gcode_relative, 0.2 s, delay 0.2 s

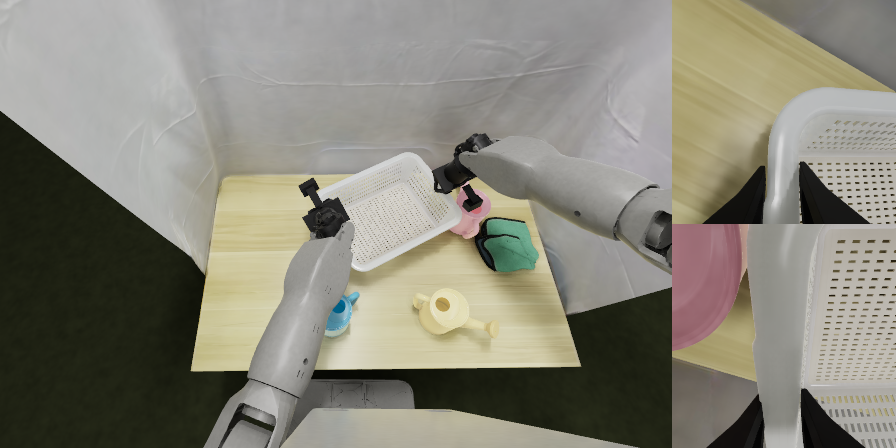R 675 -237 127, 17 11 -98, -48 88 1, 22. L 592 97 127, 64 17 -75, 47 -86 21, 21. Base. Head 0 64. Camera 164 64 926, 44 -1 -90, 1 -100 1

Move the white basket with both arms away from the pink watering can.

T1 G91 G1 X0.4 Y0.3 Z0.4 A0.0 B0.0 C0.0 S0.0
T2 G91 G1 X0.5 Y1.9 Z0.3 A0.0 B-0.3 C-0.1 S0.0
